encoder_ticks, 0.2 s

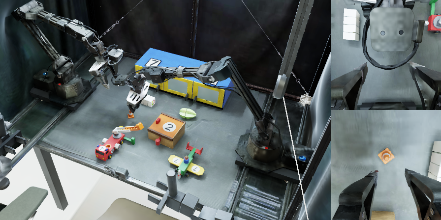R joints -1 37 -21 -1 55 0, 0 110 59, 1 29 -96, 100 1 1, 42. L joints -1 -35 48 1 52 -3, 3 218 168, 0 -42 -91, -100 -2 0, 67. Camera -963 -468 1076, 67 30 -68, 41 -91 0
2042,2474,1814,2041,2670,2051,42,2040,1648,2595,2063,2643,2013,67

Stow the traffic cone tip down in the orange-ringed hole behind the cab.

2045,2476,1791,2044,2669,2053,40,2035,1648,2594,2067,2644,2010,67
